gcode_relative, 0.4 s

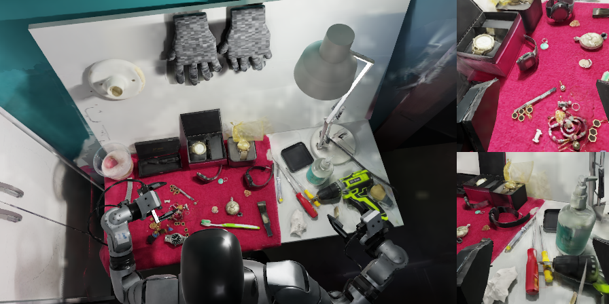R 164 -347 173, 84 48 -26, 47 -88 -9, 80. L 265 143 135, 40 -79 -47, -92 -35 -19, 80. Camera 3 -24 1089, 38 -3 -93, -11 -99 -2

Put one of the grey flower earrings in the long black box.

T2 G91 G1 X2.9 Y-18.9 Z-33.8 A17.8 B2.3 C-14.7 S79.8
